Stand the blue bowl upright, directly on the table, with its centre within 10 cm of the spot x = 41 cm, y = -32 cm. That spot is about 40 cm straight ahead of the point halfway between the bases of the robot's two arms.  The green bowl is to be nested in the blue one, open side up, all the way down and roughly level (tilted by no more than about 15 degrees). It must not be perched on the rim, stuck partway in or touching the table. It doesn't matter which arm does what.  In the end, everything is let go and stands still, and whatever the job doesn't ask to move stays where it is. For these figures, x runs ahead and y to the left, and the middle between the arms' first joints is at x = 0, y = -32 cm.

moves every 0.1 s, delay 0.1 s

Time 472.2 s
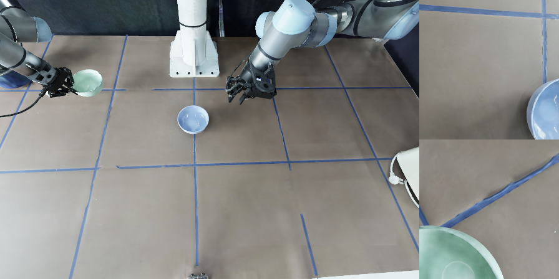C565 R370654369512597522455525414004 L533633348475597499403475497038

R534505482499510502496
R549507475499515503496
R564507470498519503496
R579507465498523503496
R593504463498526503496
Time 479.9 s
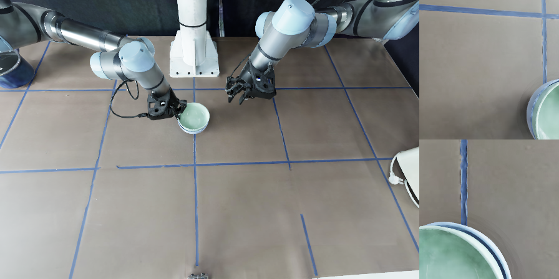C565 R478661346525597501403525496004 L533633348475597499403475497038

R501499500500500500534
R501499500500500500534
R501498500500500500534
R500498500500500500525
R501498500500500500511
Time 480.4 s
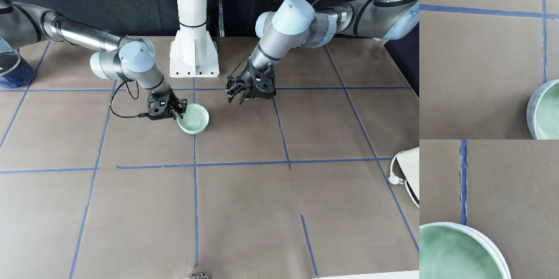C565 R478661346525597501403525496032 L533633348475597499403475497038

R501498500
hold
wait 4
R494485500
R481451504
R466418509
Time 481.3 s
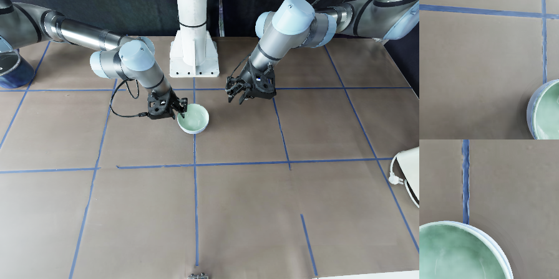C565 R478658346525597501403525496038 L533633348475597499403475497038

R460410511
R466427510
R476452508
R485474505
R491488502
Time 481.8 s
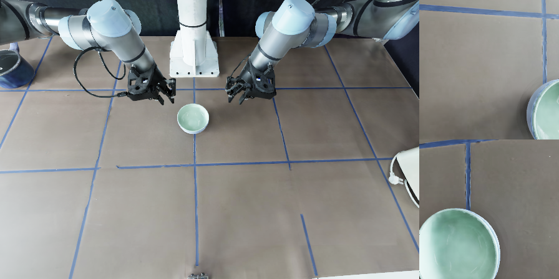C565 R469637349525597501403525496038 L533633348475597499403475497038

R495495500
R496498500
R498500499
hold
hold
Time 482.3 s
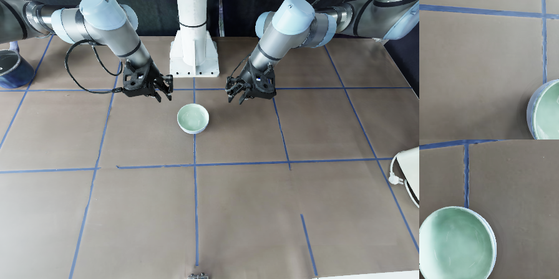C565 R468635349525597501403525496038 L533633348475597499403475497038

hold
hold
hold
hold
hold
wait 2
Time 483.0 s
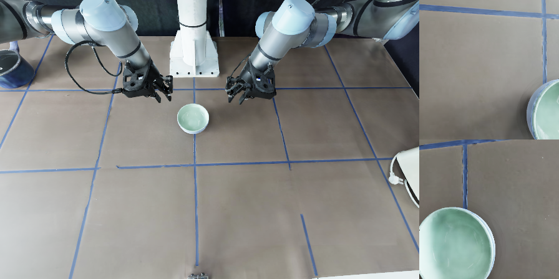C565 R468636349525597501403525497038 L533633348475597499403475497038

hold
hold
hold
hold
hold
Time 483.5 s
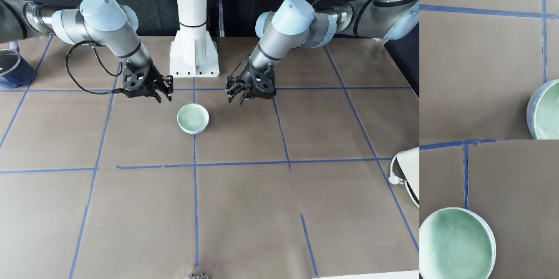C565 R468636349525597501403525496038 L533633348475597499403475497038

done
